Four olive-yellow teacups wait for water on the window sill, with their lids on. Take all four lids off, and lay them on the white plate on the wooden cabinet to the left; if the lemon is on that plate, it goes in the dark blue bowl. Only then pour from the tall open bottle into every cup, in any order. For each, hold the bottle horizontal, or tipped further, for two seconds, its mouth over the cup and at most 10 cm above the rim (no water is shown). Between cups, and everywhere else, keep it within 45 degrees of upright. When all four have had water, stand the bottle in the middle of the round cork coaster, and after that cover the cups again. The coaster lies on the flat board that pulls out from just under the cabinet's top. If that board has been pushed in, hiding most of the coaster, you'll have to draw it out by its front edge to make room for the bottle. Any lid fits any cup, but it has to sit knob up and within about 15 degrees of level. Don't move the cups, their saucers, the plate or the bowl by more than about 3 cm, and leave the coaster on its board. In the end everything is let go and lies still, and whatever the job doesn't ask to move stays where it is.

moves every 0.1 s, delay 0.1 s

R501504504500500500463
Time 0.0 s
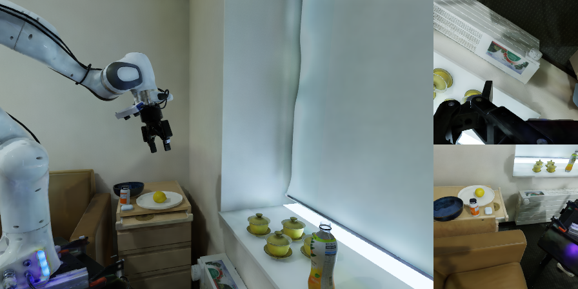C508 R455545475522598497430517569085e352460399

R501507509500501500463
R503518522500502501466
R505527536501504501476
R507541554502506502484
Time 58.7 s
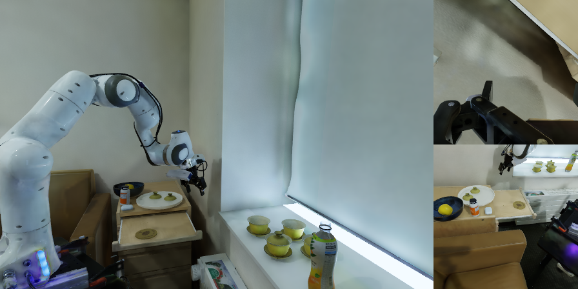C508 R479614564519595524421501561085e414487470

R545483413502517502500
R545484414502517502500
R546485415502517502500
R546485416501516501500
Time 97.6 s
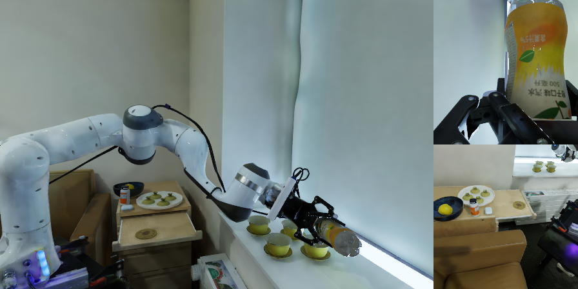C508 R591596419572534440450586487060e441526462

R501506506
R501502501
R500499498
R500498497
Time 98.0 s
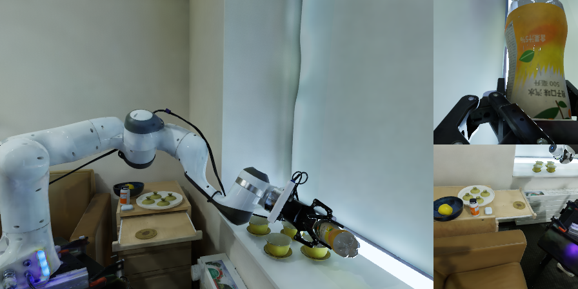C508 R591598421573532439450585485060e441530463

R499498497
R499498498
R499498498
R499498499
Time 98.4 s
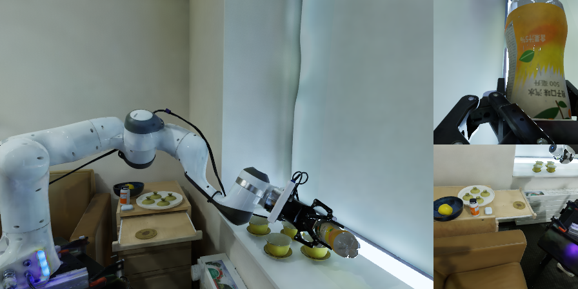C508 R591598421573532439450585485060e441529463

hold
hold
hold
R498502501
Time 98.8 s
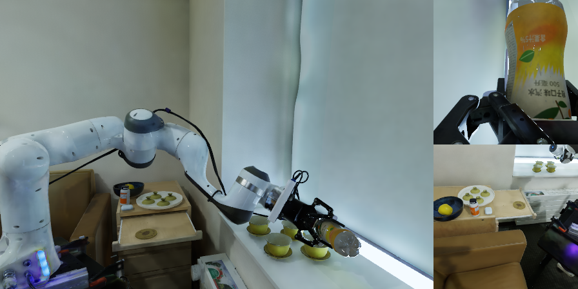C508 R591597421573532439451586486060e441529463

R498503500
R498502500
R499501500
R499500500
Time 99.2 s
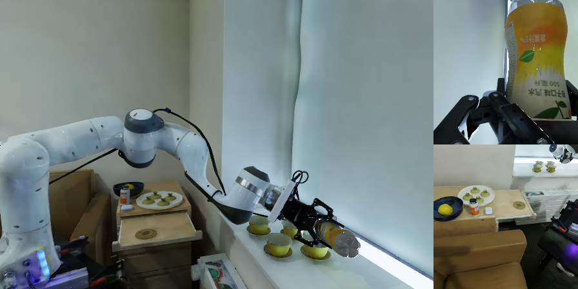C508 R591598421572532439450586486060e441529462

hold
hold
hold
hold
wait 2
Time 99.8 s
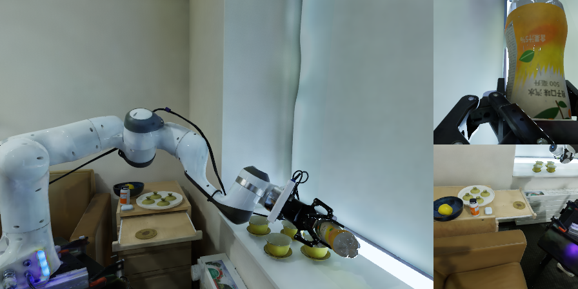C508 R591598421572533439450586487060e441529462

hold
hold
hold
hold
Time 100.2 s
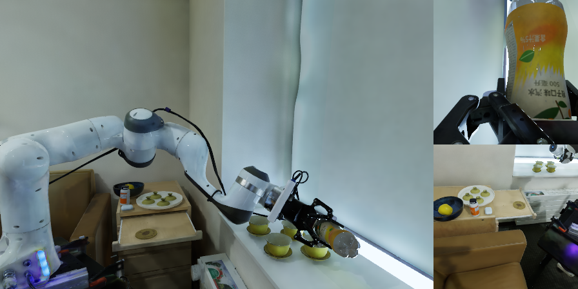C508 R591598421572533439450585487060e441529462

hold
hold
hold
hold
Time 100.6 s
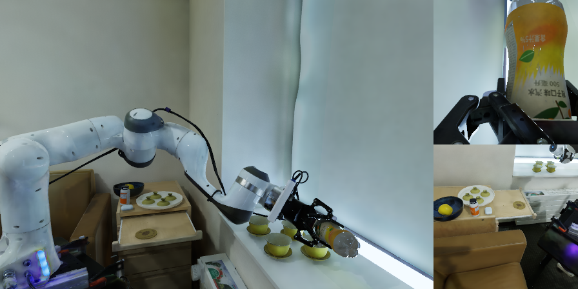C508 R591598421572533439450585486060e441529462

hold
hold
hold
hold
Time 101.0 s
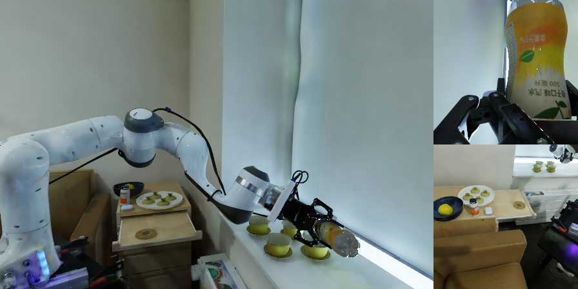C508 R591598421572533439450585486060e441528462

R500503499503500500490
R500505499506500500490
R500511499515500500490
R500516498523500500490
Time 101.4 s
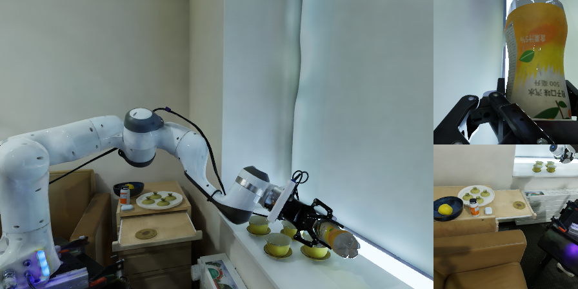C508 R591599421573535441449585487060e441528462

R500520499532501500490
R501522500538502500490
R501520504541503500490
R500517508542503501490
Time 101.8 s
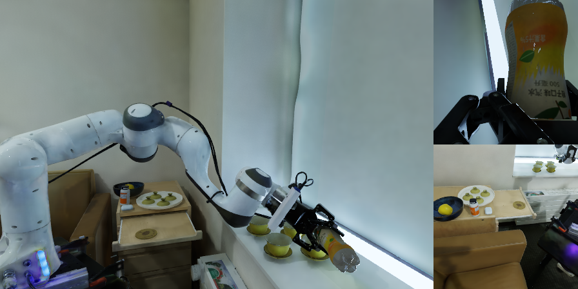C508 R591605422573551454448585511060e444523455

R500510512541503501490
R499505515541502502490
R498497518541502502490
R496493519541502502490
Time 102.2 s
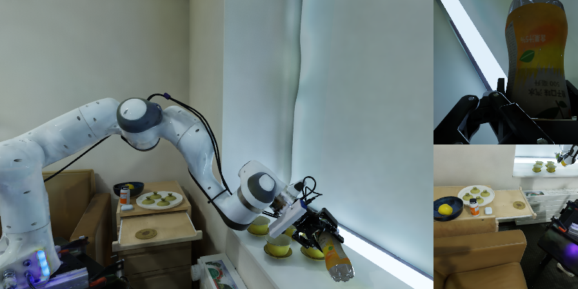C508 R591608427572566478448572545060e448516439

R489487517537504502490
R481485515532505503490
R462486511525509504490
R444487509520512506490
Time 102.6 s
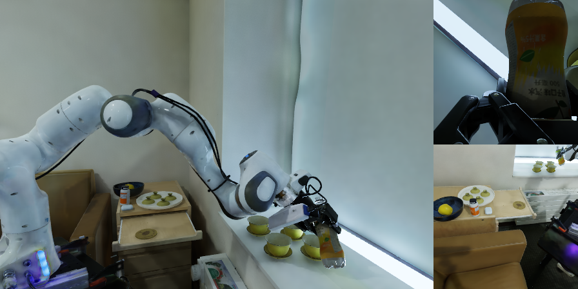C508 R591601435572569502448552568060e447508423

R425493504514517509490
R412496499510520511490
R405504490503523513490
R404510483498524514490
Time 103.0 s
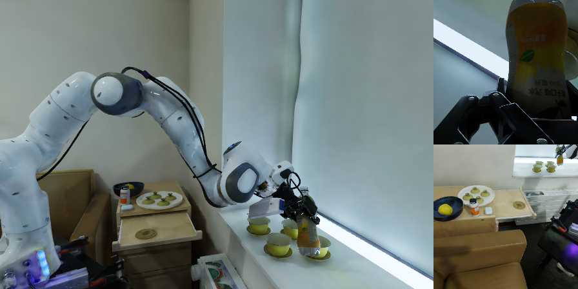C508 R575596442569572505452541578060e440495428

R417520474491522514490
R431528468485519515490
R451532461477515516490
R468531457472512516490
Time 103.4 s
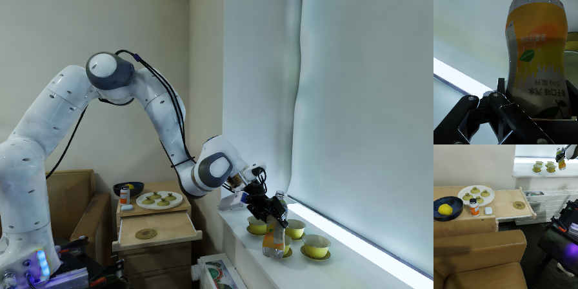C508 R552601441559580488457543579060e429484445

R483522457467509516490
R492514460465507516490
R501503464462505515490
R507494468461503515490
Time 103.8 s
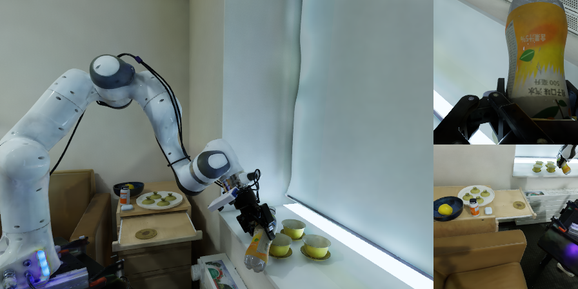C508 R541608433542583462452556568060e424485455

R510485472460502515490
R512480475459502515490
R514477480462501514490
R515476484464501512490
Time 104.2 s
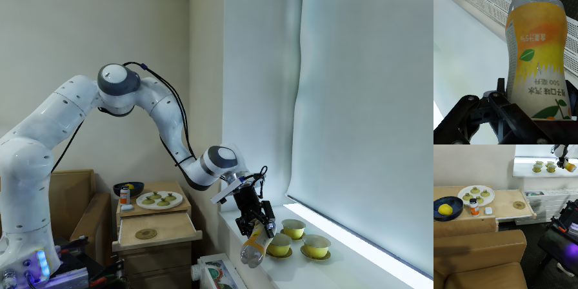C508 R539605428528571435440566546060e424491463

R516480487471501509490
R515484488477502506490
R514489489484502502490
R512491489489502500490
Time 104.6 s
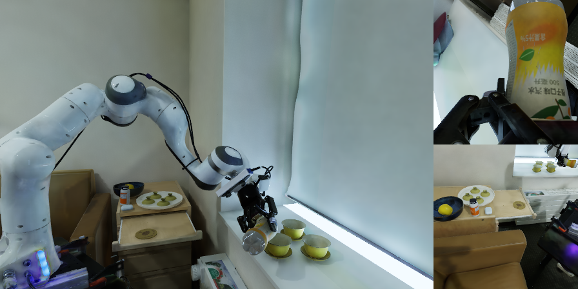C508 R540600427521557420432567529060e426498468

R510492490491502499490
R508492490493502499490
R508493491494502498490
R507493491494503498490
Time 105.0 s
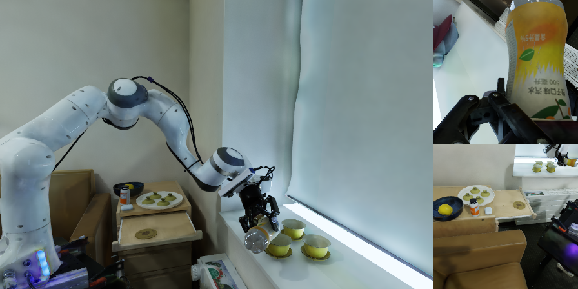C508 R541600427521554418431567527060e426501469

R506495493495502498490
R504498496496502499490
R502501499
hold
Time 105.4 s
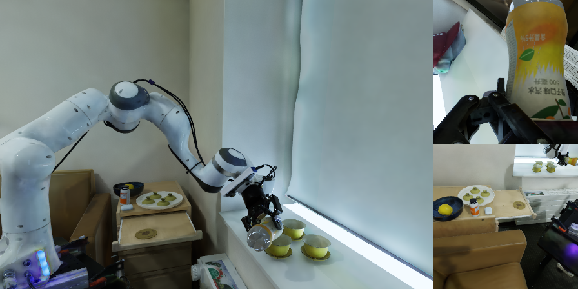C508 R543598425521549415432570524060e427503470

R499502501
R498501501
R498500500
R498500500
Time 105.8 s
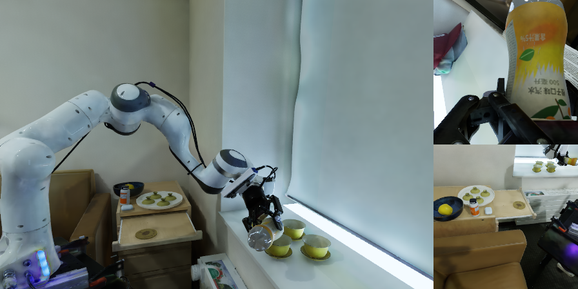C508 R544598425520548415433570524060e428505471

R498500500
R498500500
R498500500
R498500500
R498500500
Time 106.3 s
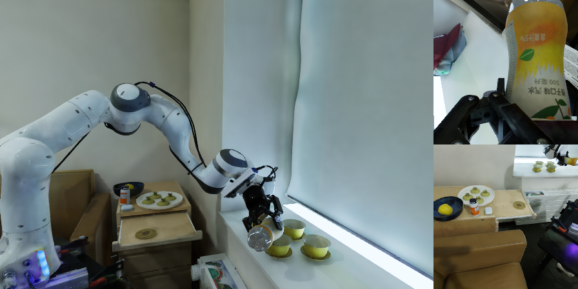C508 R544598425520549415433570524060e428505471

R498500500
R498500500
R498500500
R498500500
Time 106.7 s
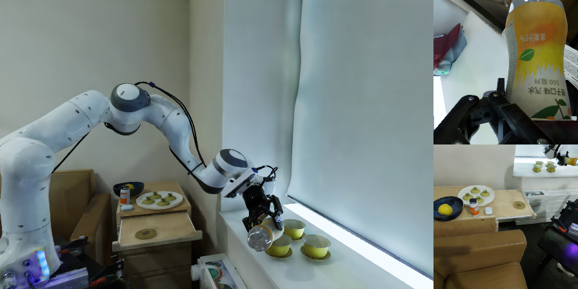C508 R544598425520549415433570524060e428505471

R498500500
R498500500
R498500500
hold
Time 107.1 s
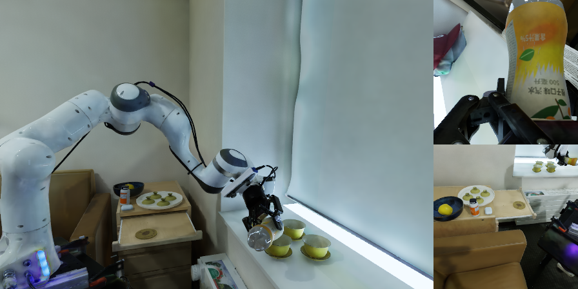C508 R543598425520549415433570525060e427505471

hold
hold
hold
hold
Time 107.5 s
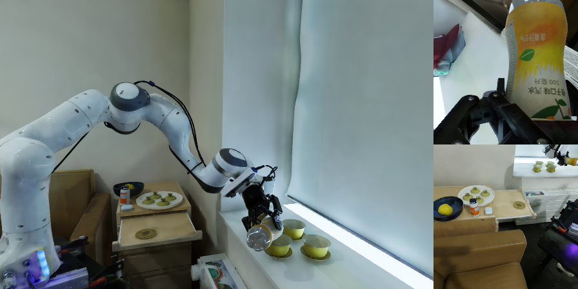C508 R543598425519549415433570525060e427504470

hold
hold
R501502500503499498490
R501505499506499497490
R501511500514499492490
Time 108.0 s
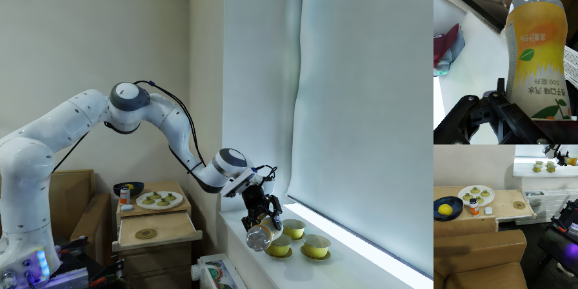C508 R543598425520550416433569525060e427503470

R501516500521500488490
R501518501529501484490
R501517501534501482490
R502512504537502480490
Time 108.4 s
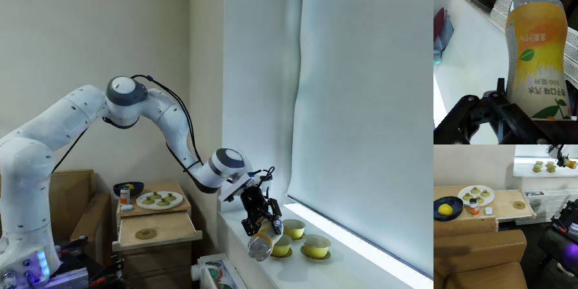C508 R544603426527562427439570537060e426498467

R502506507538502480490
R503494512539502480490
R505485516539502480490
R507469522539503481490
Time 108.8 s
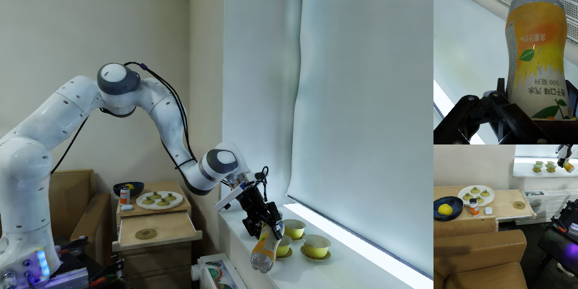C508 R546605429541578453452563561060e425489459

R509456526539503481490
R514447538539505483490
R518443547539507484490
R522452559538510487490
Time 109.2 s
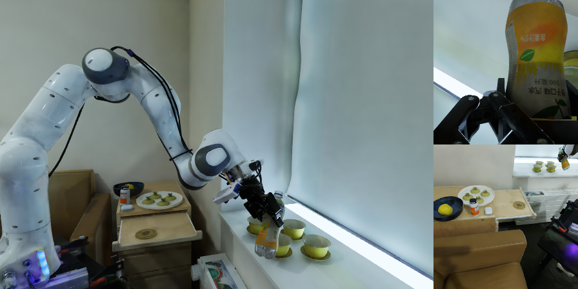C508 R550595438555581482464543583060e424480447

R525463566536512490490
R527479571534514494490
R532491573533515496490
R536501573533516498490
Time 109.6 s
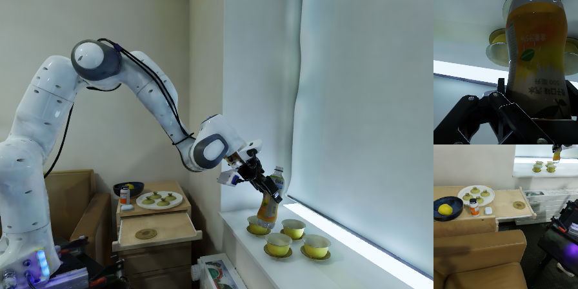C508 R554582460562579505475513596060e423475438

R541509571533517500490
R543520570533517502490
R545527569534518504490
R541539563536516508490
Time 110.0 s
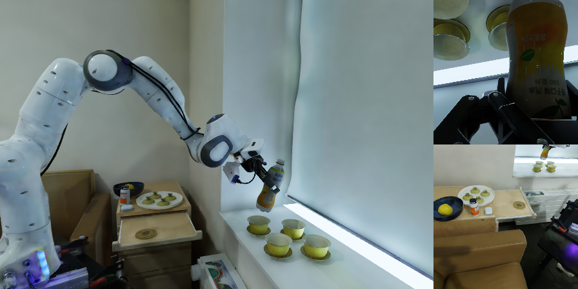C508 R559580485562576522488482598060e428481438

R536548558537515511490
R528554543538513515490
R522556528538511518490
R517548516538509521490
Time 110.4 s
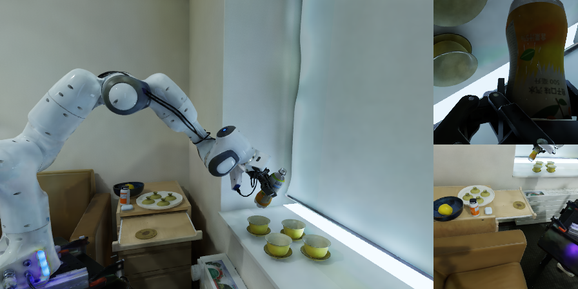C508 R562591505555573541501450587060e439494434

R515540509538508522490
R515526504538506522490
R514518503539506522490
R513510501539505522490
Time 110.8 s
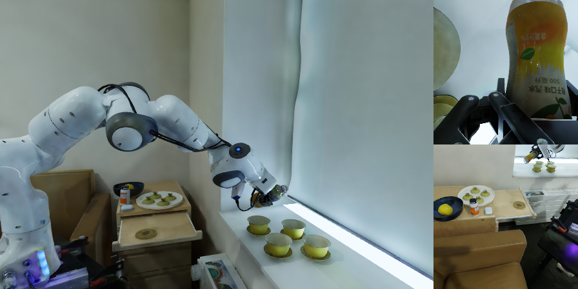C508 R560599512541566563519426565060e448510417

R513507499539505523490
R514505496537505522490
R515505493534505521490
R515507492527505516490
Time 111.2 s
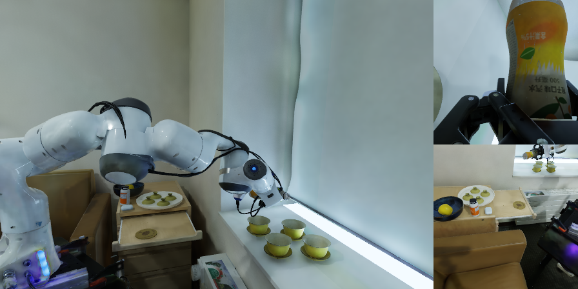C508 R560596514529548583536415537060e450524405

R514510491521505513490
R512512492514504509490
R510514492510504506490
R509515491506504505490
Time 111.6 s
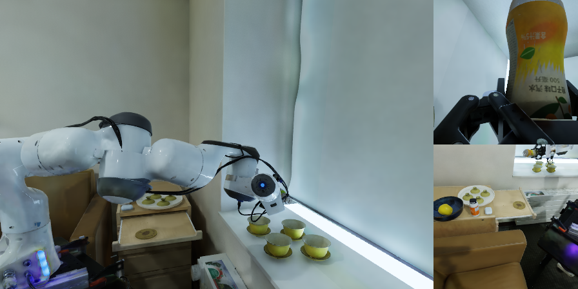C508 R561594514526536590545414522060e450533401

R508515490505503504490e501511502
R508516489504503504490
R508516489503503503490
R507517490501503503490
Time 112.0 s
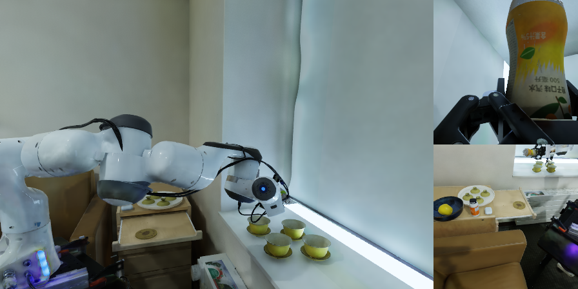C508 R562594514526533591547414518060e450535401

R504514494
R502509498
R501503501
R501500502
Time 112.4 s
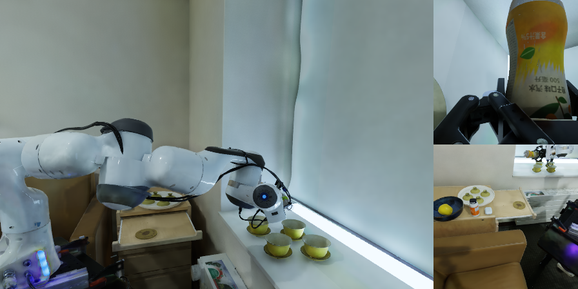C508 R564598511527532591550415516060e450537401

R500498502
hold
hold
hold
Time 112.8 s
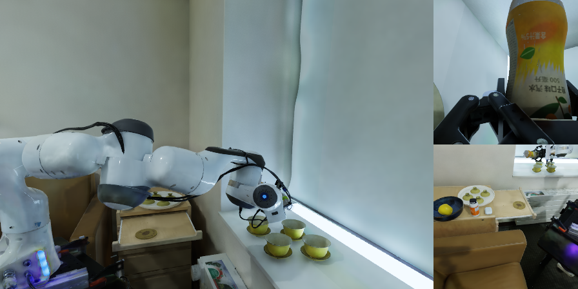C508 R564598512527532591549414515060e450537402

hold
hold
hold
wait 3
R498501501
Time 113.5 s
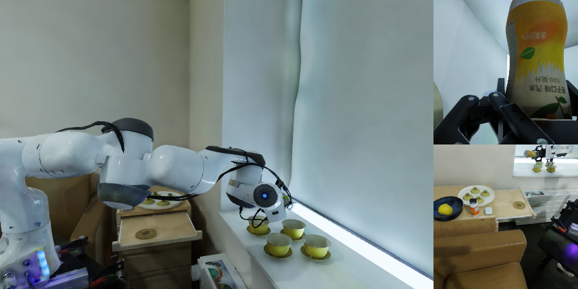C508 R564598512528533590549414516061e450536402

R498501501
R498501501
hold
hold
hold
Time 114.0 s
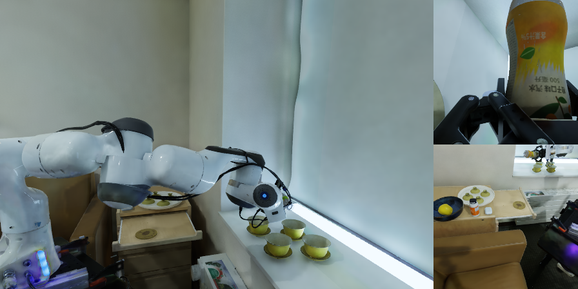C508 R564598512527533590549415516061e450536402

hold
hold
hold
hold
hold
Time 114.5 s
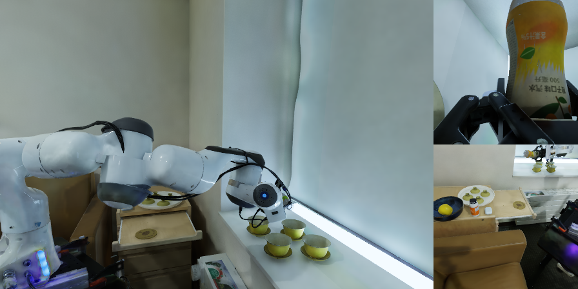C508 R564598512527533590549415516061e450536402

hold
hold
hold
hold
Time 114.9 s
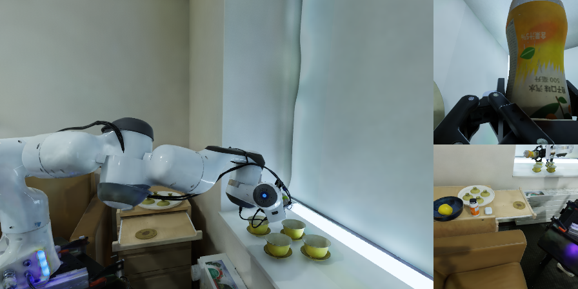C508 R564598512527533590549415516061e450536402

hold
hold
hold
hold
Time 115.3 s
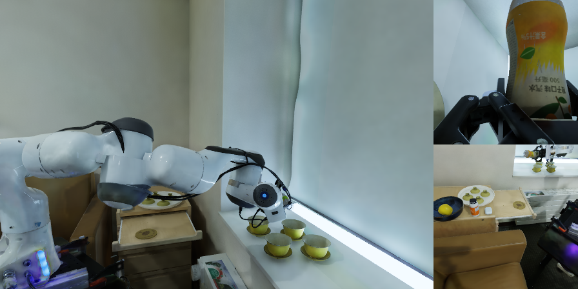C508 R564598512527533590549415516061e450536402

hold
hold
hold
hold
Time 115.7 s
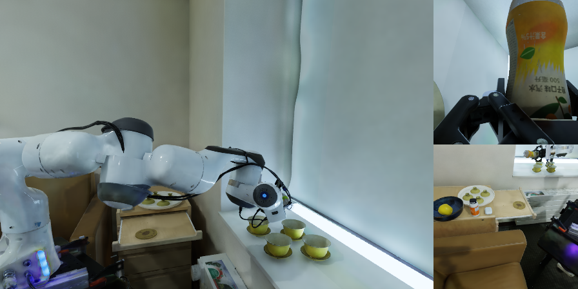C508 R564598512527533590549415516061e450536402

R500501500498500498490
R500502500495500497490
R499506500488500492490
R499509501481499488490
R500511501474498483490
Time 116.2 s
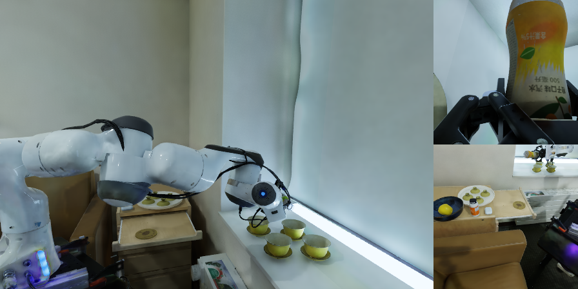C508 R564599511529536588548414520061e450534402

R501511501469498480490
R503509498466498478490
R504507496464498477490
R505501492464498477490
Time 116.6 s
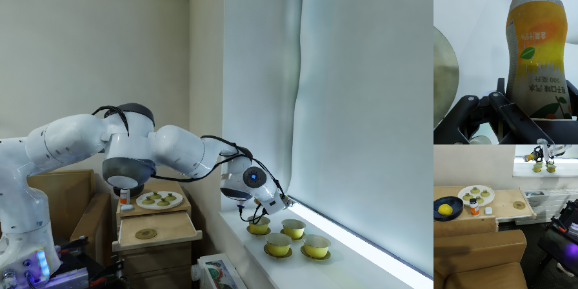C508 R565603510537554576533416544061e451525409

R506496490464498478490
R507486487464498478490
R507479486464497479490
R501469488468497481490
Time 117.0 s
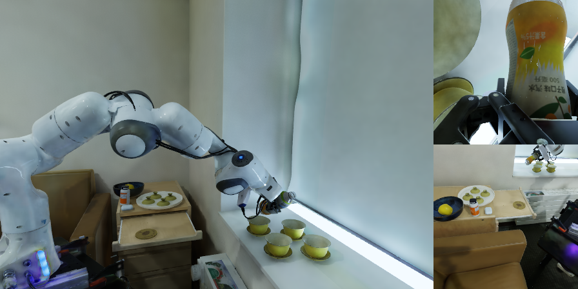C508 R569603504551568553517432571061e448511423

R493464492471497484490
R472465499476496489490
R453469504479495494490
R430484511484494499490
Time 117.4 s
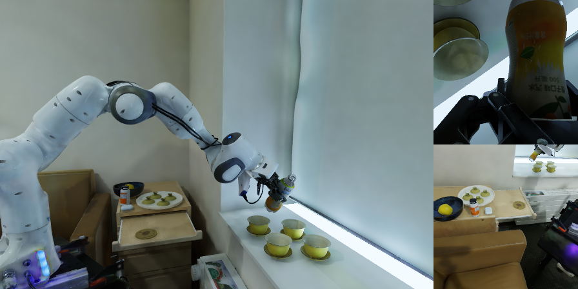C508 R570591499563570534507452587061e440497439

R415497516488494504490
R407519520494494509490
R405535523497493512490
R417548525504493516490
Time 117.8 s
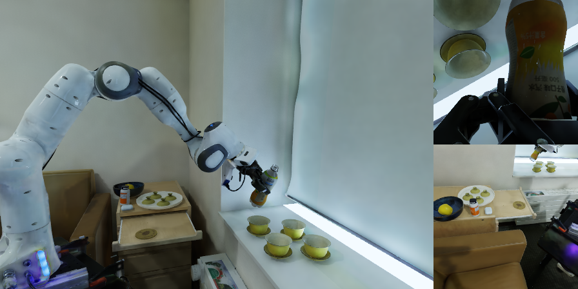C508 R553586500561575528507460592061e429484445

R429555528509493519490
R446552530517493523490
R460546530522494525490
R472535531525493527490
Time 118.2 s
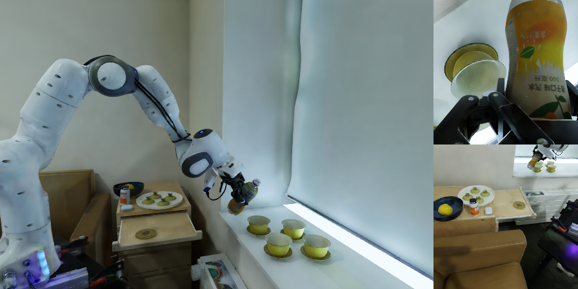C508 R533599504545582536515453587061e429481437

R481524534528493526490
R488510536530493526490
R493498539532494525490
R497487538533495525490
